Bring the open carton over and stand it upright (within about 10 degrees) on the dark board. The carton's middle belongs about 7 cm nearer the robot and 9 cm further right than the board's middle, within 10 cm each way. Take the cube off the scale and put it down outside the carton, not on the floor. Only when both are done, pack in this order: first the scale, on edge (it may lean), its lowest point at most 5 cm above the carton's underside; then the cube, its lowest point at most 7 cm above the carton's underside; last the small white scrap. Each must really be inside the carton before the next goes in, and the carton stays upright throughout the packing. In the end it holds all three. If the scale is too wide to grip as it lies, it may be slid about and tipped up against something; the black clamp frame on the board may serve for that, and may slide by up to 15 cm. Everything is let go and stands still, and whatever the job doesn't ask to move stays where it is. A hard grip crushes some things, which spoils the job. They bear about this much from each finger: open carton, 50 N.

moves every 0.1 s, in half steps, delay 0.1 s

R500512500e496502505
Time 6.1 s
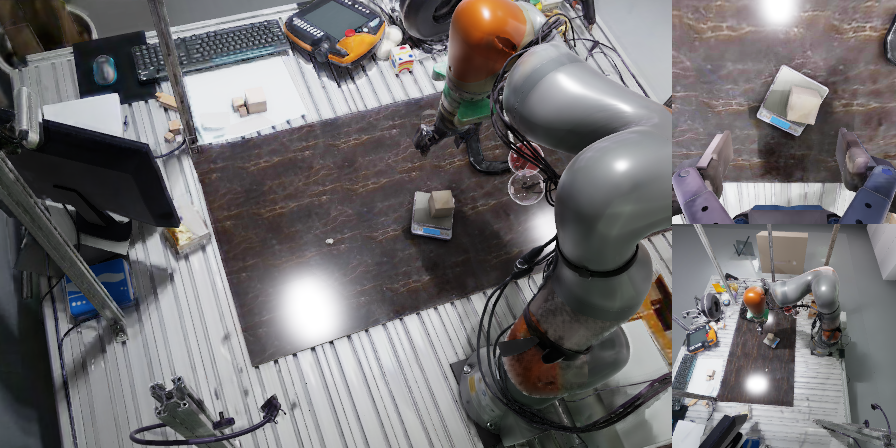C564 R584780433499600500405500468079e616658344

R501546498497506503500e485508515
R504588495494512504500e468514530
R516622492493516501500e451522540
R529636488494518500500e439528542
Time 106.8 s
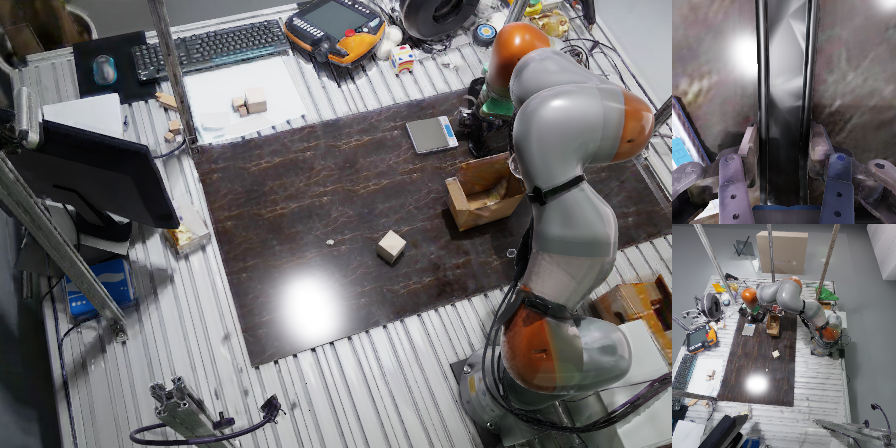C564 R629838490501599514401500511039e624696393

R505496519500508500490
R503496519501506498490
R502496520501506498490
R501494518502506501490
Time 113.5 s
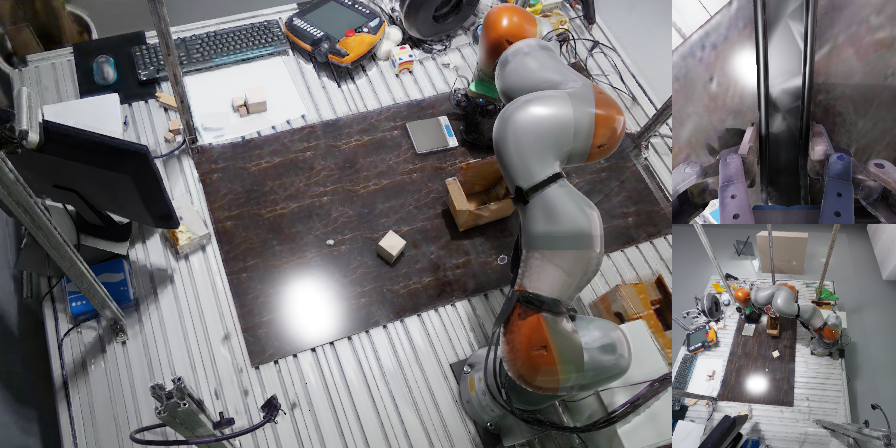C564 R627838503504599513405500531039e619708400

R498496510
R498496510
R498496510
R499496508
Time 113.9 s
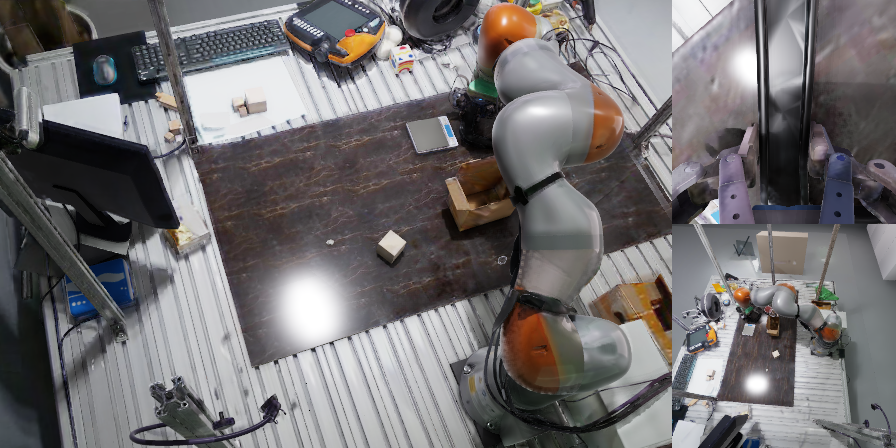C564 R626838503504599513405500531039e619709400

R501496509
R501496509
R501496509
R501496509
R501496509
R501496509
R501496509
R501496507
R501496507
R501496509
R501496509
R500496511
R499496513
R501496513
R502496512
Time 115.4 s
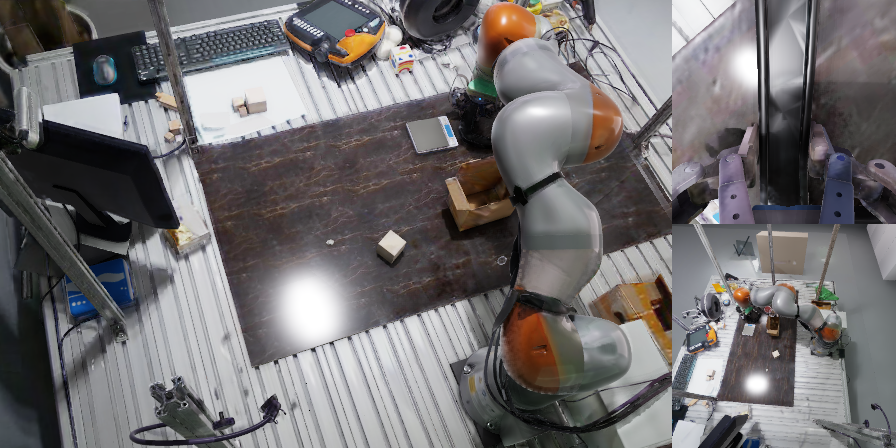C564 R626838504504599513405500531039e619709400

R502496510
R502496510
R502496510
R502496510
R502496510
R502496510
R502496510
R502496510
R502496510
R502496510
R502496510
R502496510
R502496512
R501496513
R501496513
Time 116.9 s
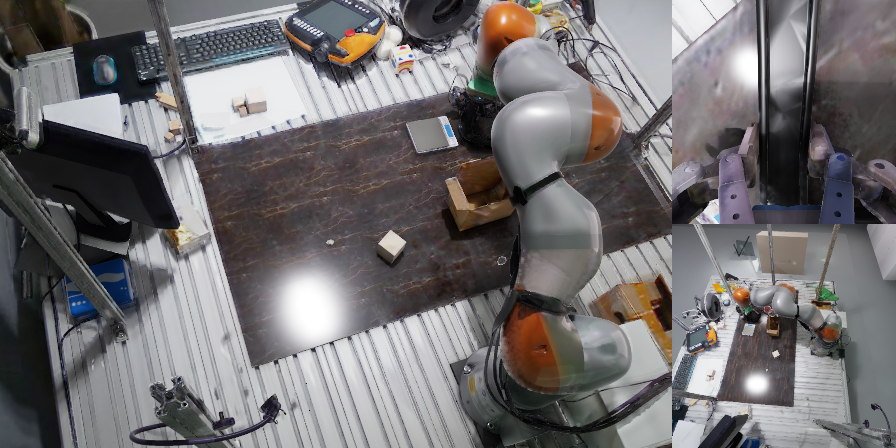C564 R626838504504599513405500531039e619710400

R501496513
R500496515
R502496516
R501496513
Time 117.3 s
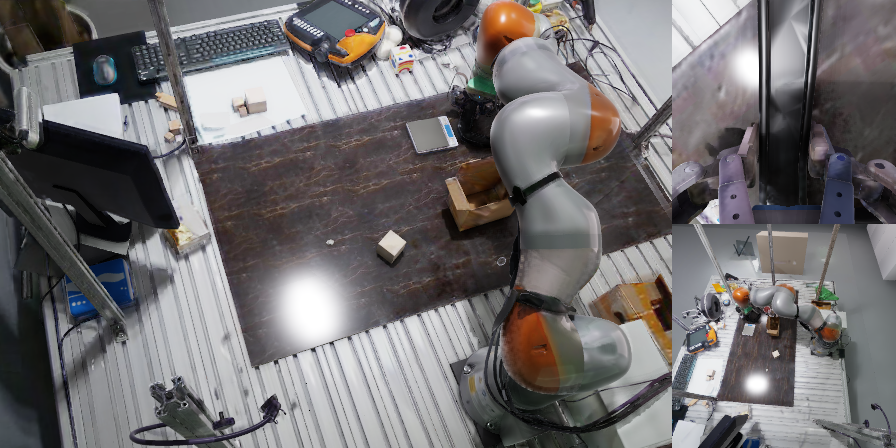C564 R626838505504599513405500531039e619711401

R502496510
R502496510
R502496510
R502496510
R502496510
R502496510
R502496510
R502496510
R502496510
R502496510
R502496510
R502496510
R502496510
R502496512
R503496514
R503498514
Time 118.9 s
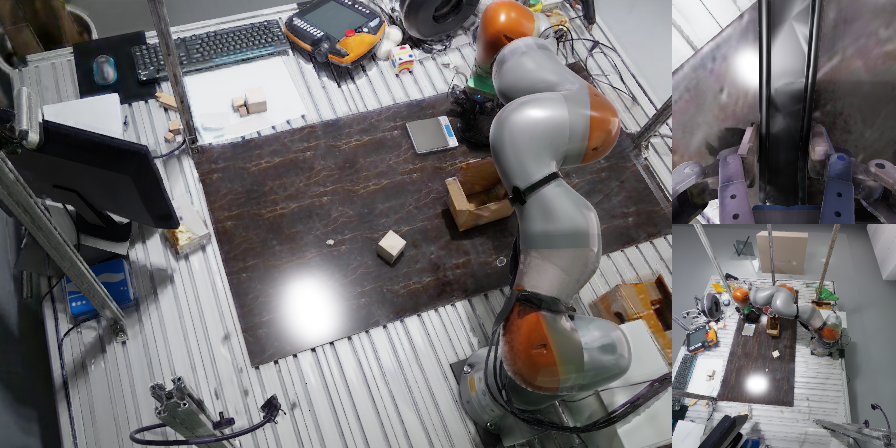C564 R626838505504599513405500531039e619711401

R500500500500500500490
hold
R504498495
R503498497
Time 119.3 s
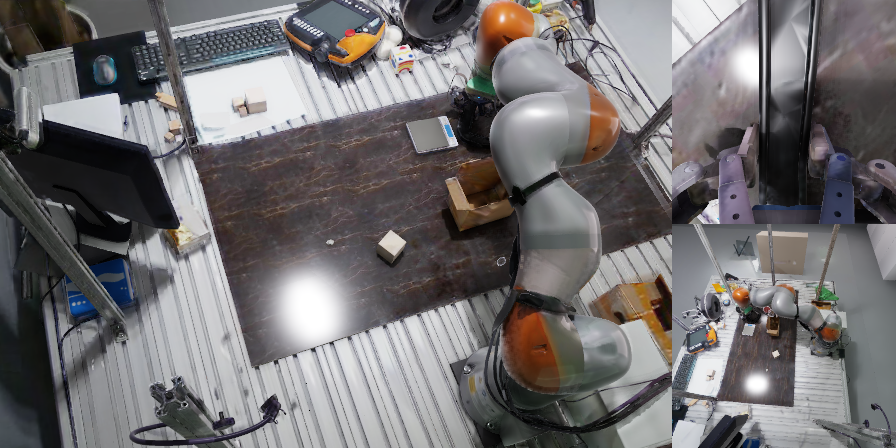C564 R625838505504599513405500531039e619711401

R503498499
hold
hold
R502498501500500500519
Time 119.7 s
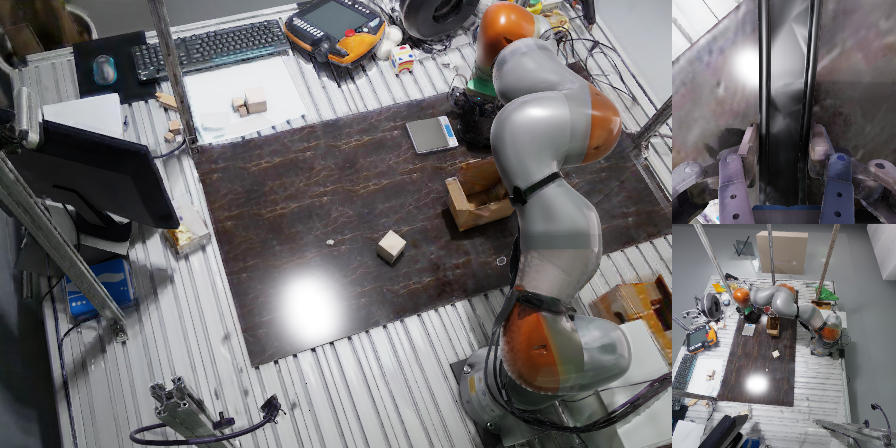C564 R626838504504599513405500531039e619710400

R502498501500500500519
R502498501500500500519
R501500498500500500512
hold
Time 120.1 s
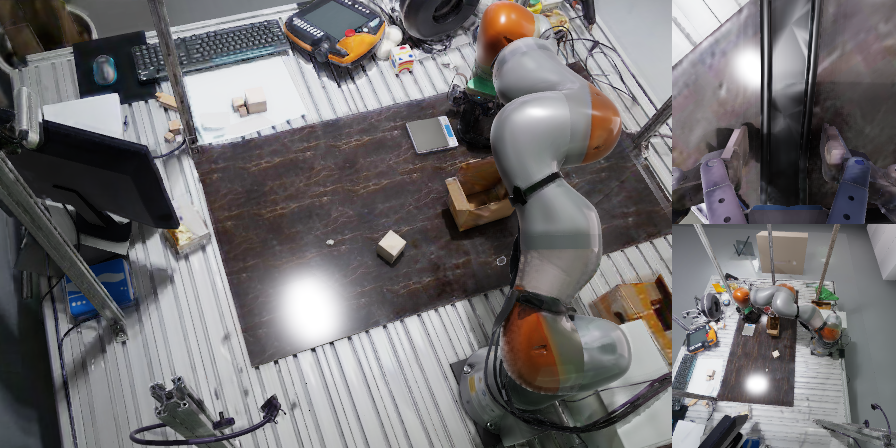C564 R626838505504599513405500531058e619710400

hold
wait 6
R501488498
R499476497
R499466497
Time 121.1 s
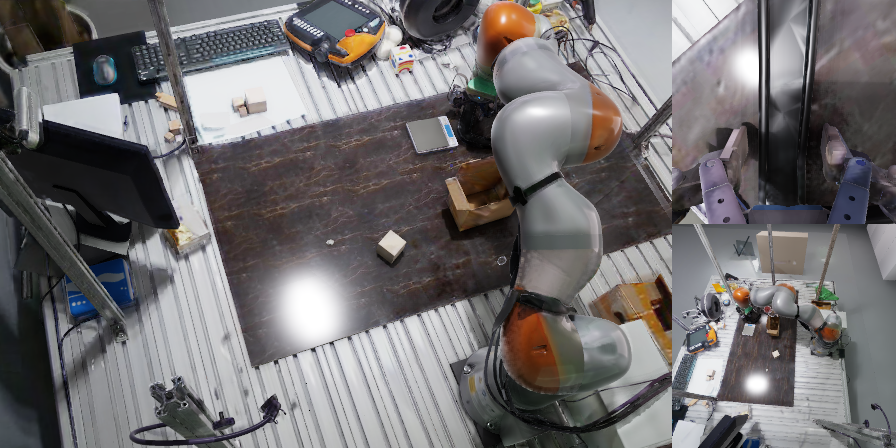C564 R626837504504599513405500531058e619709400

R499472497
R497474497500500500507
R498472495498500499507
R497468497500500500506
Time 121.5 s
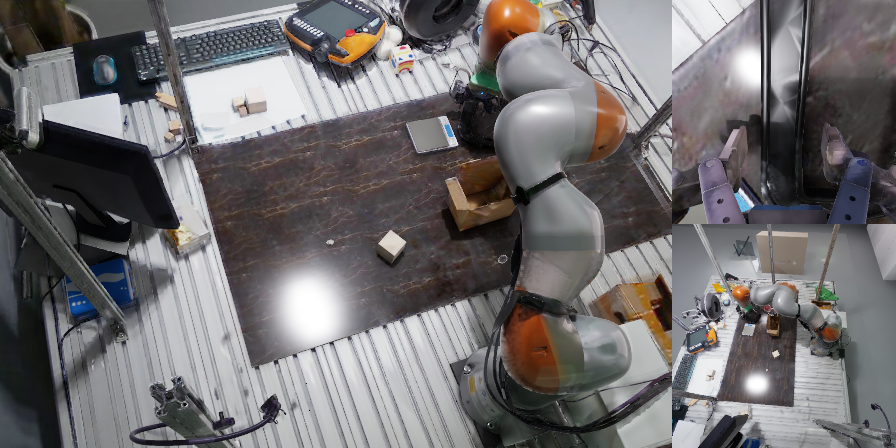C564 R626832503504599513405500531062e619706399

R496472500
R494484500
R494496500
R494502498
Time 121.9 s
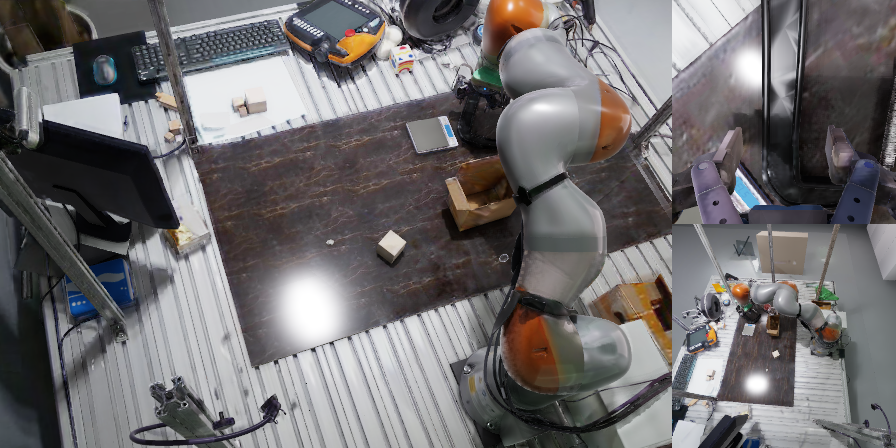C564 R626827503504599513405500531065e619704397

R494502498
R496502498
hold
hold
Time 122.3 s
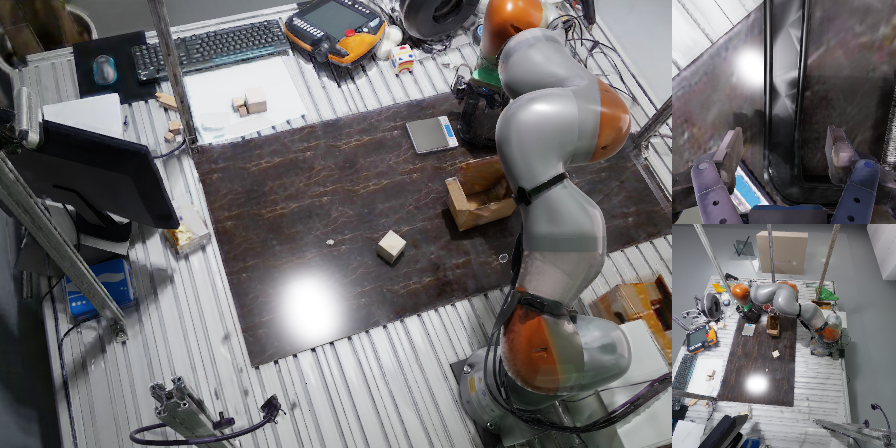C564 R625827503504599513405500531065e619704397

R478502500498490499500e497504501
R428508500498464499500e491510505
R367512503497438501500e484516506
R332512502498426504500e479522509
R340508498500432504500e481520509
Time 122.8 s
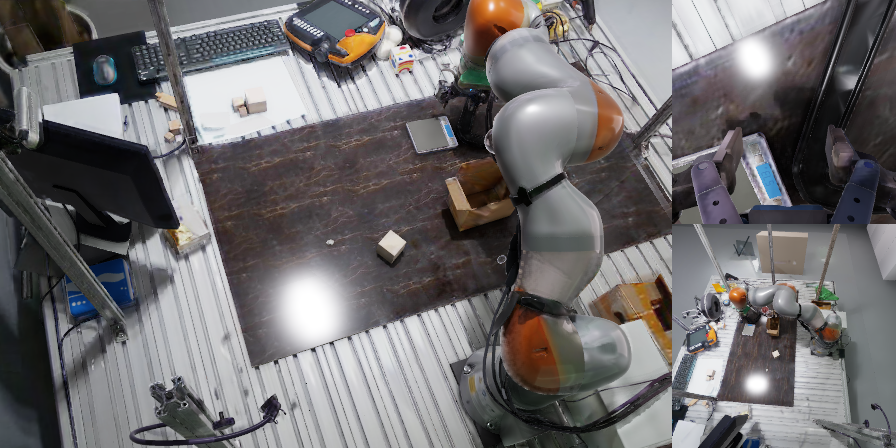C564 R610829503502599512400502501065e617706398

R389504495501454503500e487514505
R447500497499480502500e494508504
R487500501
hold
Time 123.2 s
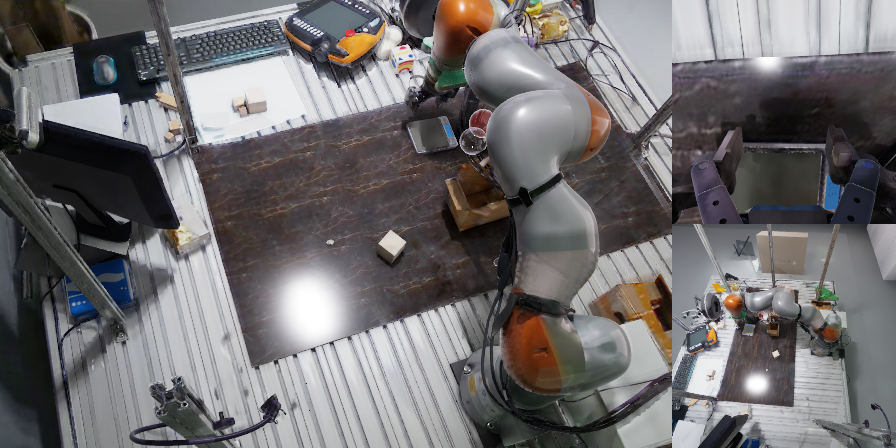C564 R592829503497599512403500474065e615708399

hold
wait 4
R502512501
R503524499
R503532499
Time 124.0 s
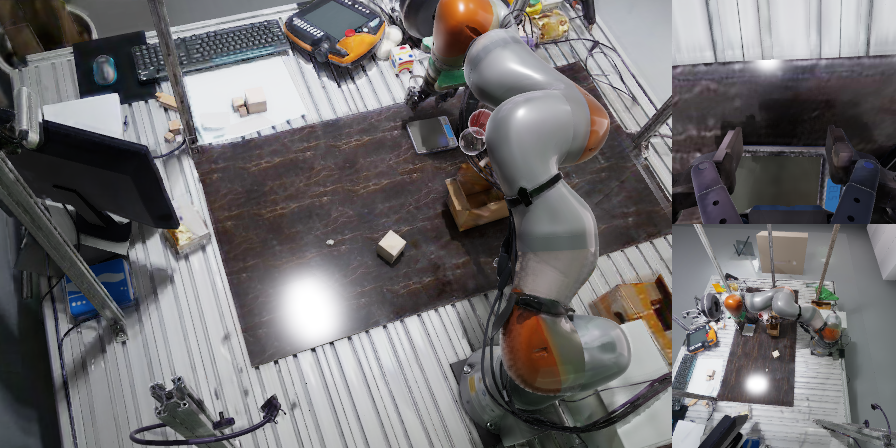C564 R592831503497599512403500474065e615709400

R505528498
R506528496
R507530494498502499500
R508526492
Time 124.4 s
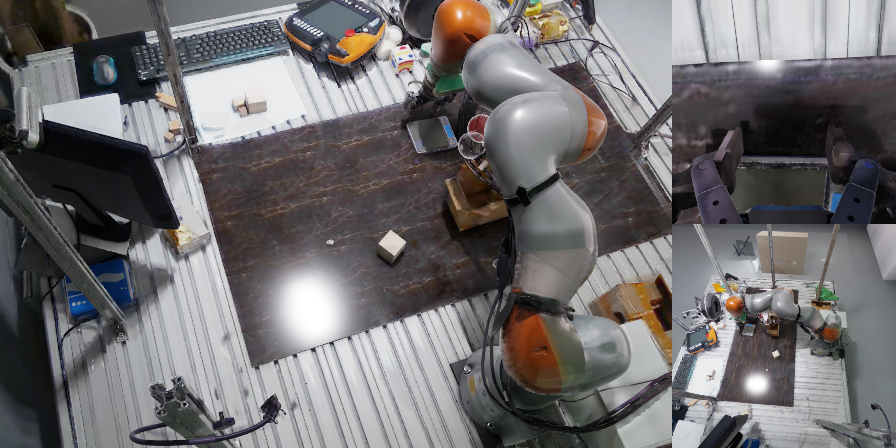C564 R592836503497599512403500474065e615711400

R509514489496502498500
R509504484494502498500
R511502479493502497500
R508502480493500497500
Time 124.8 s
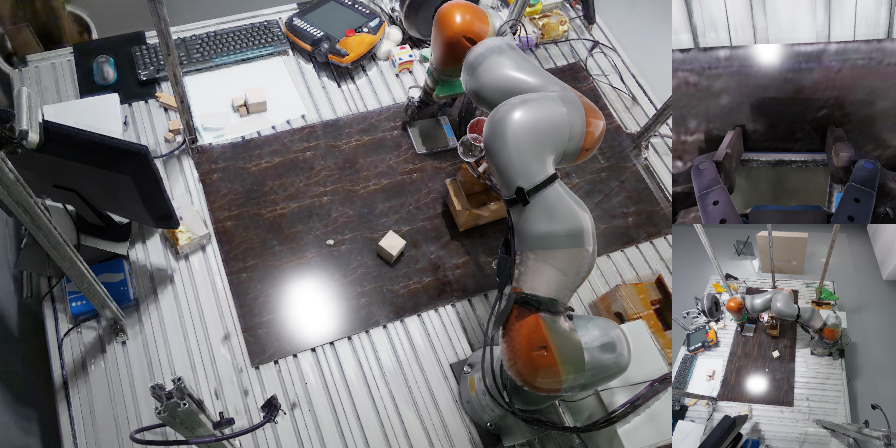C564 R593838500498600509403500475065e615712401

R507502479494498500500
R505502478494498500500
R504500476492492499500
R500498478493486497500
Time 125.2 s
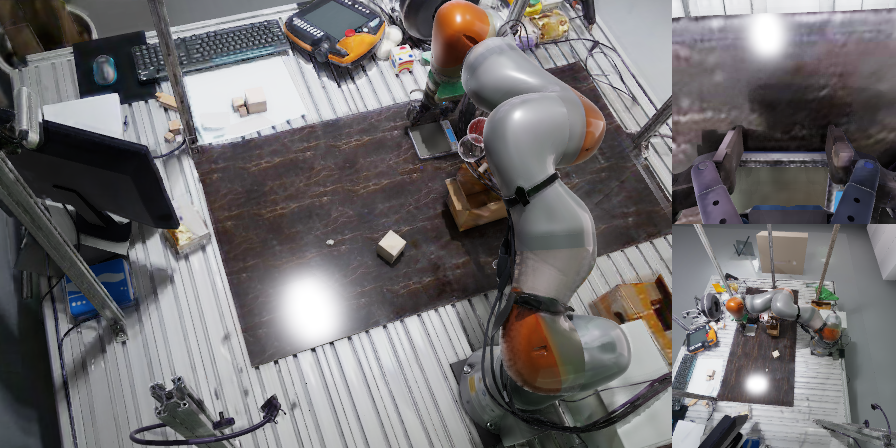C564 R594839495499600503404500471065e615712401

R498498480494484498500
R495502476496482498500
R496500474498480499500
R497496477500480500500
